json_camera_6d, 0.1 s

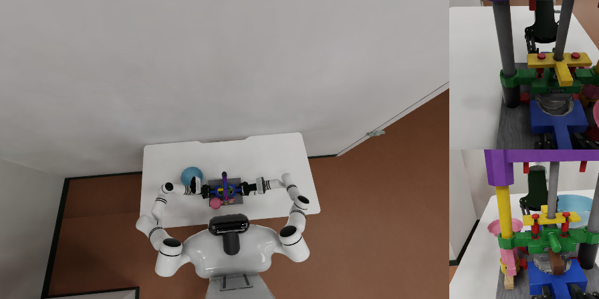R 92 266 1314, -86 24 45, -8 -93 36, 30. L -86 279 1311, 72 20 67, 8 93 -36, 30. Camera 1396, -1 -36 -93
{"right": {"position": [0.092, 0.266, 1.314], "rotation": [-0.509, -0.272, -0.816, -0.076, -0.931, 0.358], "gripper": 0.030}, "left": {"position": [-0.086, 0.279, 1.311], "rotation": [0.694, -0.308, -0.651, 0.077, 0.930, -0.359], "gripper": 0.030}}

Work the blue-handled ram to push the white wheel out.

{"right": {"position": [0.099, 0.263, 1.310], "rotation": [-0.510, -0.272, -0.816, -0.077, -0.930, 0.359], "gripper": 0.030}, "left": {"position": [-0.092, 0.278, 1.305], "rotation": [0.693, -0.311, -0.651, 0.078, 0.929, -0.361], "gripper": 0.031}}
